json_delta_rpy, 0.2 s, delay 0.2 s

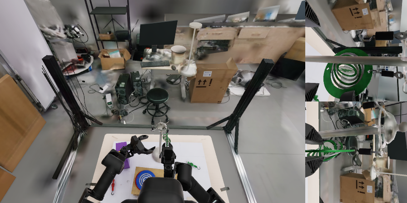R 474 -60 284, 94 -2 -33, -2 -100 2, 21. L 527 37 239, 53 -81 -24, -84 -54 -1, 94. Camera -75 20 1256, 71 2 -71, 2 -100 -1

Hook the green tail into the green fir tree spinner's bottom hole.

{"right": {"position": {"x": -17.6, "y": -3.0, "z": 1.1}, "rotation": {"roll": -2.3, "pitch": -1.3, "yaw": 3.8}, "grip": 0.28}}
